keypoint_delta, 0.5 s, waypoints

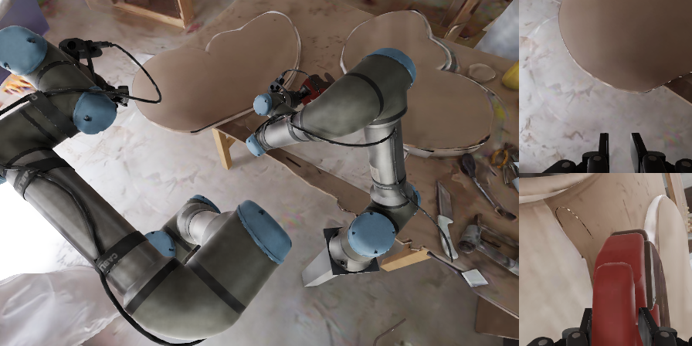R 187 896 842, 61 50 61, 52 -84 15, 42. L -400 560 513, -1 89 47, 99 -4 10, 22. Camera 965, -2 89 46, 100 2 0

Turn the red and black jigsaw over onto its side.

R494509499497504500502496501 L500500500495500500504500500
